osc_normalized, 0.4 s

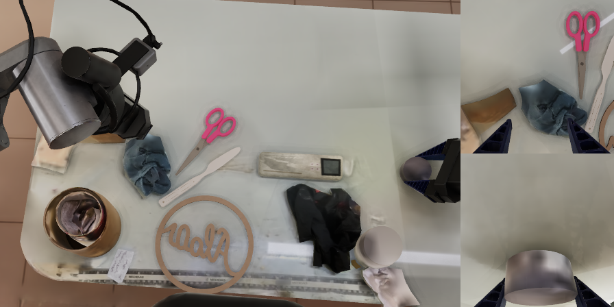R 428 -363 18, 19 42 -89, -92 40 0, 55. L 449 158 180, 30 -19 -94, -56 -83 -1, 50. Camera 134 -23 1035, 29 2 -96, 6 -100 0

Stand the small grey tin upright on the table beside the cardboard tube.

[0.007, 0.006, 0.005, 0.004, -0.002, 0.001, 0.71, -0.028, 0.070, 0.040, -0.012, -0.015, 0.004, 0.03]
